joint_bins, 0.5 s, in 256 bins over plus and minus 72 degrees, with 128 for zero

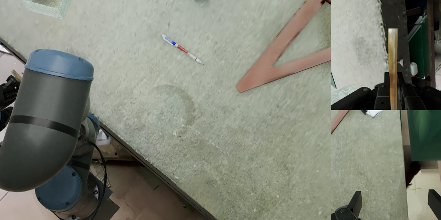R joints -73 -53 -113 -77 81 14, 371 -320 410, 47 -2 -88, -1 -100 2, 88. L joints 30 -82 -143 -70 54 -135, 143 581 68, 68 -1 -73, -72 12 -68, 12. Camera 85 -34 1262, 22 19 -96, 64 -77 0

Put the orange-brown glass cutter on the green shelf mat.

128 128 128 128 128 128 255 132 66 124 185 124 131 0
